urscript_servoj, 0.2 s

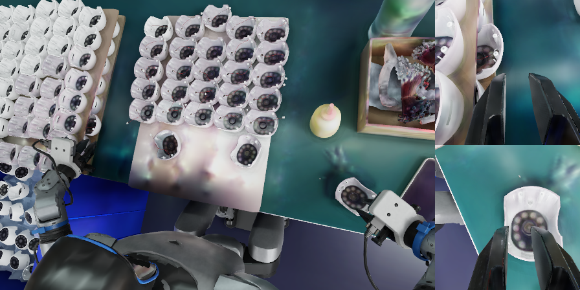R joints 6 -91 31 29 65 -30 75, 167 -321 65, 28 63 -73, 87 -49 -9, 19. L joints 28 49 49 -22 -28 48 -35, 209 372 68, 78 6 -63, -7 -98 -18, 20. Camera 168 -186 709, 12 29 -95, 17 -95 -27
servoj([0.1083, -1.5831, 0.5439, 0.5141, 1.1349, -0.5251, 1.3062]) # right
rq_move(196) # right
servoj([0.4947, 0.8624, 0.8569, -0.3755, -0.4836, 0.8310, -0.6108]) # left
rq_move(194) # left

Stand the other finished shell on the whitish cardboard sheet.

servoj([0.1172, -1.5659, 0.5356, 0.5815, 1.1439, -0.5601, 1.3314]) # right
rq_move(192) # right
servoj([0.4799, 0.8837, 0.8547, -0.3560, -0.4817, 0.8481, -0.6020]) # left
rq_move(193) # left
